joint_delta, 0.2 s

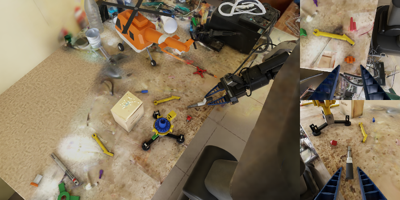R joints 11 -69 59 -88 -30 -35 -92, 164 -249 30, 55 62 -56, 75 -66 1, 33. L joints -16 79 -59 -67 -38 -50 38, 212 430 45, 8 -50 -86, -99 -16 0, 43. Camera 156 215 733, 27 -40 -88, -82 -57 0

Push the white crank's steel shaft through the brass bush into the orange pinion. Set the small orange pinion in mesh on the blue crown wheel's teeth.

R500500500500500500500499 L499499500499500500499501
